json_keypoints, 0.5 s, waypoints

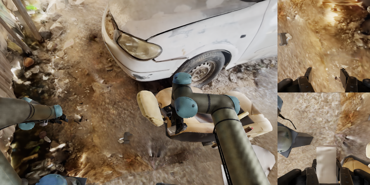R 309 -230 434, -26 -7 -96, 86 43 -26, 37. L 443 548 152, 11 -40 -91, -15 90 -41, 58. Camera -51 -57 1171, 63 4 -78, 7 -100 0
{"right": {"points": [340.7, -221.5, 549.2, 285.0, -241.7, 441.0, 333.9, -217.3, 426.1]}, "left": {"points": [430.2, 595.0, 261.6, 437.2, 582.7, 136.2, 448.6, 512.3, 168.0]}}

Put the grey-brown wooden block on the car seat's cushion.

{"right": {"points": [504.6, -294.6, 545.3, 464.3, -307.1, 432.5, 482.0, -298.2, 427.1]}, "left": {"points": [429.5, 594.6, 261.6, 436.9, 582.8, 136.1, 449.0, 512.3, 167.9]}}
